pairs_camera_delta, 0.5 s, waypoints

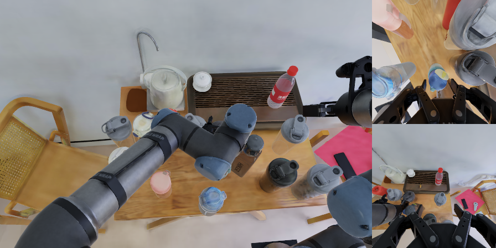R 354 -39 669, -2 -4 100, 100 -7 2, 88. L 134 124 902, 0 45 89, 30 -85 43, 71. Camera 997, 0 -45 -89

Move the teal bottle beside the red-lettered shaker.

L: position x=+0 y=+8 z=+13 rotation rx=-0.1 ry=-0.1 rz=+0.4 grip=+1
